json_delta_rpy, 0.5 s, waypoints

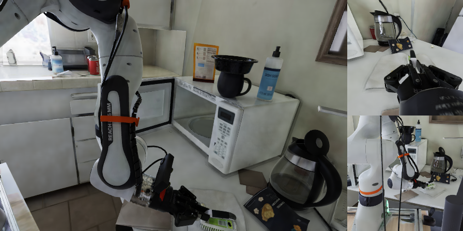R 463 -308 60, 57 -77 -29, -80 -60 3, 20. Camera 66 -495 542, 70 60 -39, 68 -73 8

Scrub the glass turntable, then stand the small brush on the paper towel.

{"arm": {"position": {"x": -1.4, "y": -1.4, "z": -2.7}, "rotation": {"roll": 0.3, "pitch": -1.3, "yaw": -1.2}, "grip": 0.00}}
